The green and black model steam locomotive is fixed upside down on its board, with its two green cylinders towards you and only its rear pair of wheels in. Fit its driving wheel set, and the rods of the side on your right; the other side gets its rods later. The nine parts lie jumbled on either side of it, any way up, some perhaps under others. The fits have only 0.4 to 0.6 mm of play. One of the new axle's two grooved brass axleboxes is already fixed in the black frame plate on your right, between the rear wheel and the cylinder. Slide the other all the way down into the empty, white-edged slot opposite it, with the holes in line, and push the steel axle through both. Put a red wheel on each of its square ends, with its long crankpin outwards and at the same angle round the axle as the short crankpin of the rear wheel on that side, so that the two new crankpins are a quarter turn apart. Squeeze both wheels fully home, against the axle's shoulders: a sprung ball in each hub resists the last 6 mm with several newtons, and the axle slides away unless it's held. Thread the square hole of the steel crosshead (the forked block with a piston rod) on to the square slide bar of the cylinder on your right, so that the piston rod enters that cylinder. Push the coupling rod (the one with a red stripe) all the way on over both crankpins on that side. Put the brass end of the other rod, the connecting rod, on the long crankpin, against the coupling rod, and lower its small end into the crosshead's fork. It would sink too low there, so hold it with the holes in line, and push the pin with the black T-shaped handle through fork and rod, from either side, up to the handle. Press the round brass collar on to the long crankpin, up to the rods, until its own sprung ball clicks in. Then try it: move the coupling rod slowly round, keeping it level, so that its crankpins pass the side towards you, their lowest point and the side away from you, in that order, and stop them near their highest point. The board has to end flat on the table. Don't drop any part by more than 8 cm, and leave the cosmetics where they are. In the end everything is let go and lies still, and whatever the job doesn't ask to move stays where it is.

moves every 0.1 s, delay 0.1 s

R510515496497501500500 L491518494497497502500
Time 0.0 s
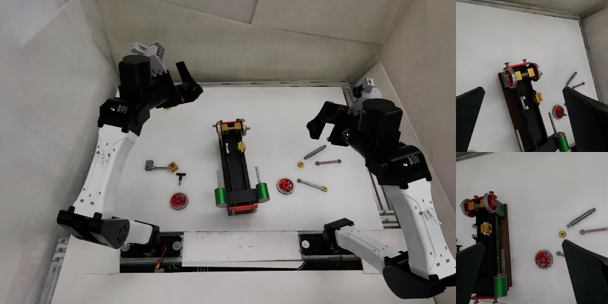C559 R563648361481546587596529506095 L465639385539540583587455481095

R520529492494502501500 L482536489495494504500
R530547484490503502500 L472556480493491506500
R532554478490502504500 L465557476495488507500
R525558473491499507500 L463552475498488507500
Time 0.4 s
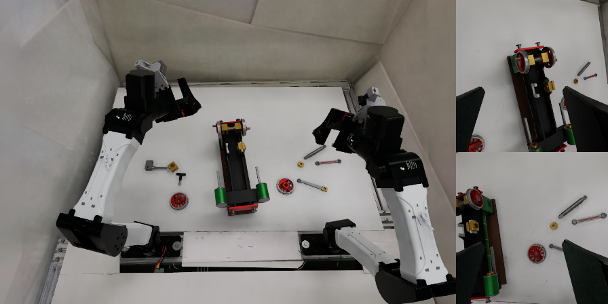C559 R573660358488553584595531494095 L460660378532555577590458493095

R518560470492498509500 L465550477500488507500
R509553473494496511500 L466553478500489508500
R503546476497495512500 L467557477499489508500
R496526485500493509500 L470551479500490508500
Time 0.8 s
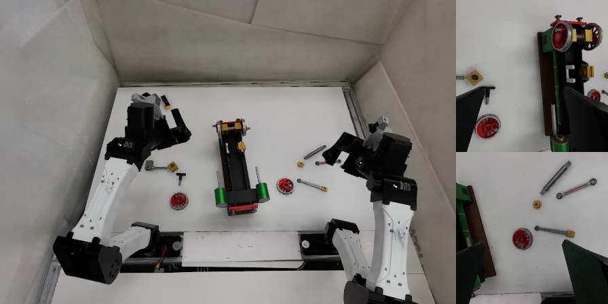C559 R582679348489559580590540483095 L451681367519564575593465506095

R491512493501492505500 L473544482501491507500
R488499498502491502500 L481521493504494505500
R491497500503493501500 L488504503506496503500
R493498500502494500500 L494491509507498502500
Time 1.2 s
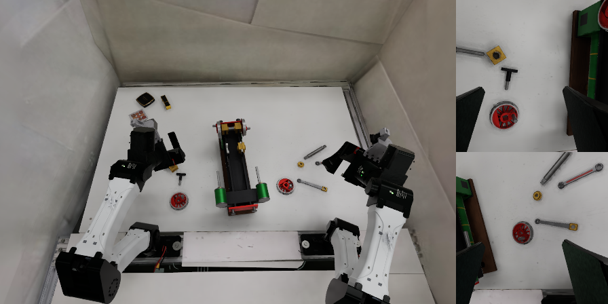C559 R581682347484559579588544485095 L445695360511568572594470514095

R495498500502495500500 L496490510507499501500
R497499500501497499500 L497491508505500501500
R498499500 L497492506505500501500
L498493505504500501500
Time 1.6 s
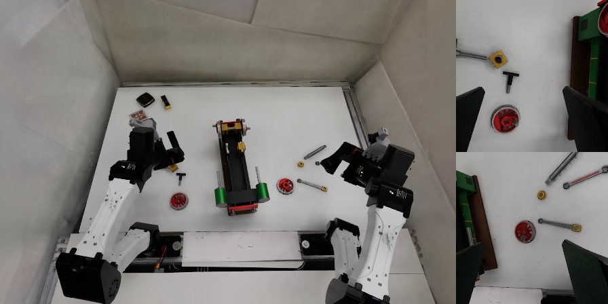C559 R580682347481558579589544489095 L445694362510566574594470514095

L499495504503500501500
L499496502
L499498501
hold
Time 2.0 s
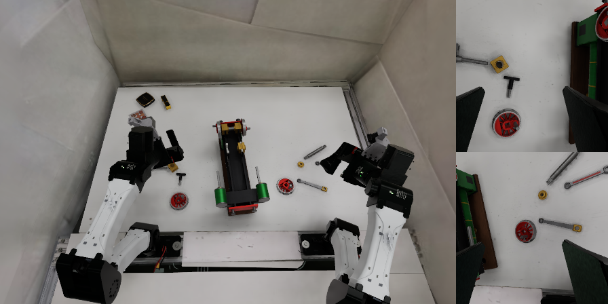C559 R580682347480558579589544490095 L444692363509564576595471513095

hold
hold
hold
L498514509499493504460
L495529519498486508460
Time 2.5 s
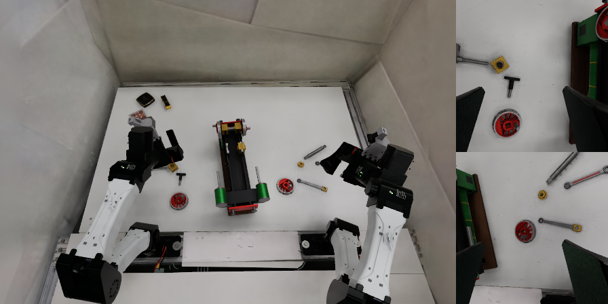C559 R580682347481558579589544490095 L444692363508564577595472514085

L492548527499476514472
L490562529500468518500
L485561523507463521500
L480549519515461524500
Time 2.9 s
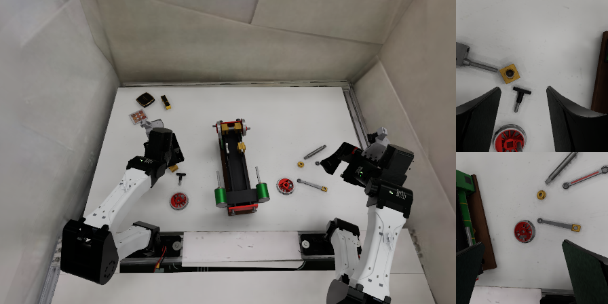C559 R580682347481558579589544489095 L443712370482568571594492533056

L479528512525463523500
L480517507529466522500
L483504503525475515500
L486495503519482509500
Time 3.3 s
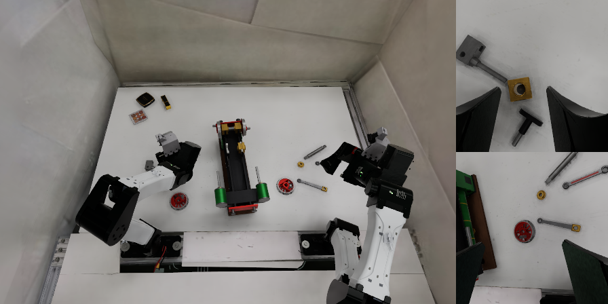C559 R580682347481558579589544489095 L441724371449549571583506555056

L489489502513489503500
L492492500508492502500
L494497497504495502500
L494500496502496502500
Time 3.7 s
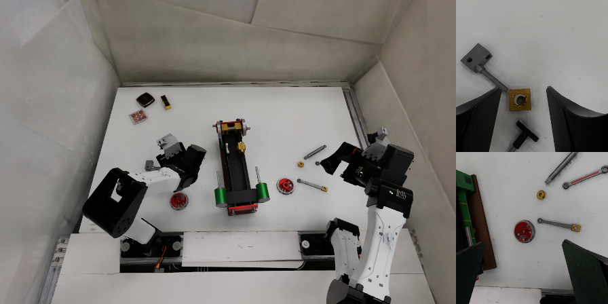C559 R580682347481558579589544489095 L440721373444540572579501561056

L496501496501497502500
L497503496
L498504496
L499505496497501502500
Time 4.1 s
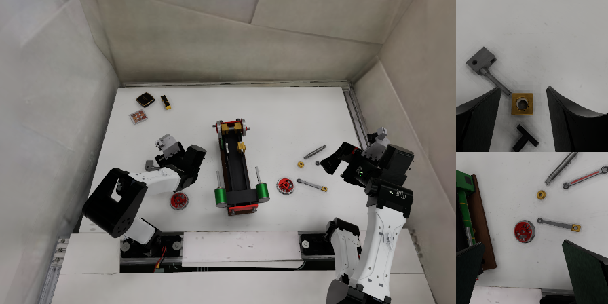C559 R580682347481558579589544489095 L438720373440537571576499565056

L499505496497501501500
L500504497497501501500
L500503498
L501502499
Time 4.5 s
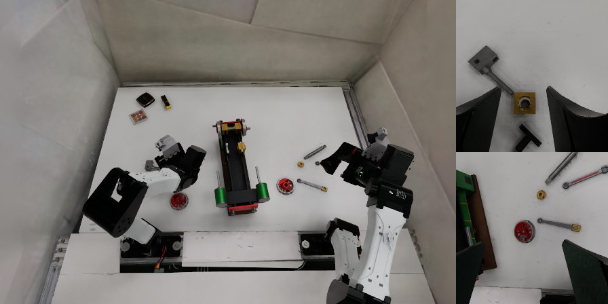C559 R580682347481558579589544489095 L438721372440538570576501565056

hold
hold
L502500501
L502499501
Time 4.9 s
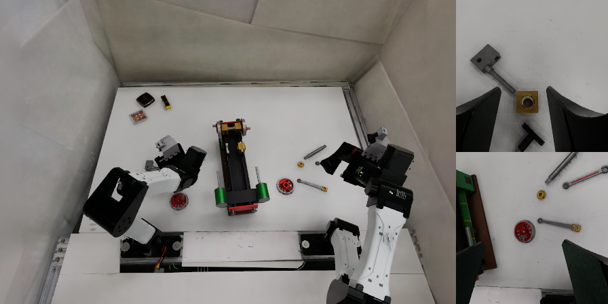C559 R580682347481558579589544489095 L437721372440538570576502565056

L502499502
L502499502
L502499502
L502499502
L502499502
L501499502
L501498502
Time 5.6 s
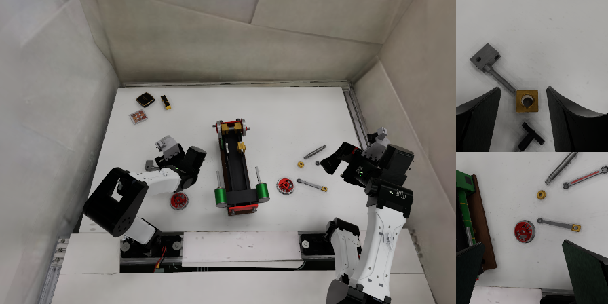C559 R580682347481558579589544489095 L438721372440539570577502564056

L502511502
L503524502502500500500
L503529502
L501527500
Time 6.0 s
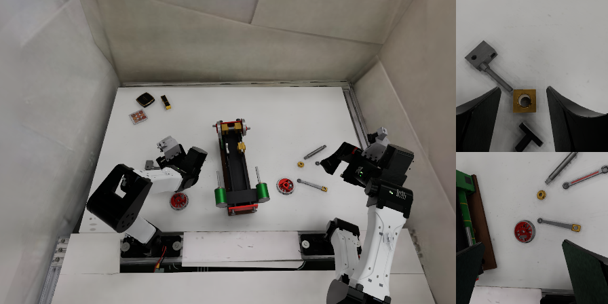C559 R580682347481558579589544489095 L438725372440539570577504564056

L500517501504500499500
L500510502505499498500
L499506501504499499500
L498504499
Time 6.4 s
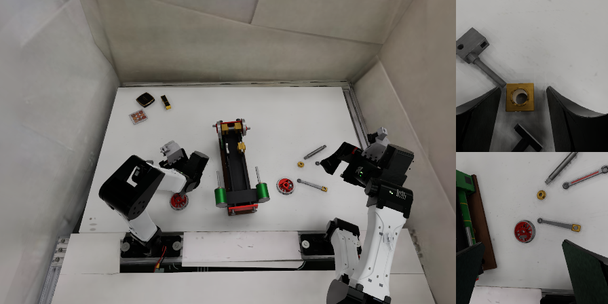C559 R580682347481558579589544489095 L439732373441539570577503563056

L497502498
L496502497
L496502496
L496502495
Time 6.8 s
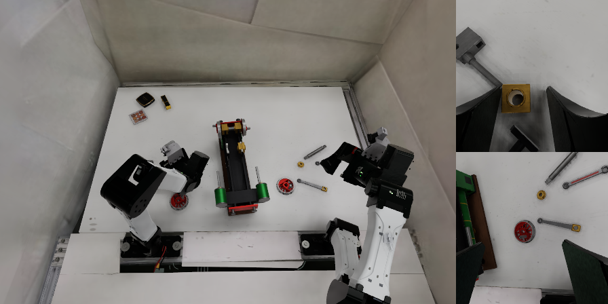C559 R580682347481558579589544489095 L439732373441539571577501563056

L496502496
L497500498
L498499499
L498498500
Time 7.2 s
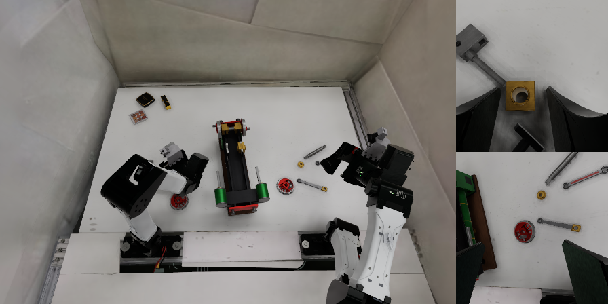C559 R580682347481558579589544489095 L439732372441538571577502563056

L498498500
hold
L499499500500500500460
L500500500500500500460
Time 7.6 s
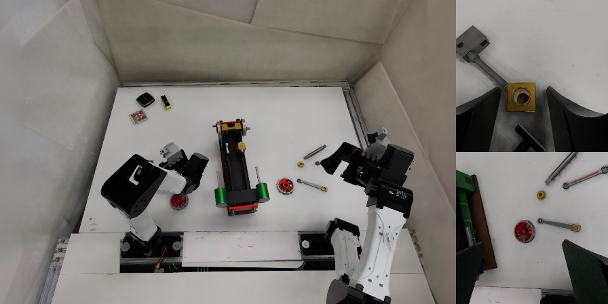C559 R580682347481558579589544489095 L438732372440538571577502564046

L500500500500500500470
L500500500500500500487
L500500500500500499487
L500500500500500499487
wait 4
L500494500
L499489501
L500486502499500498490
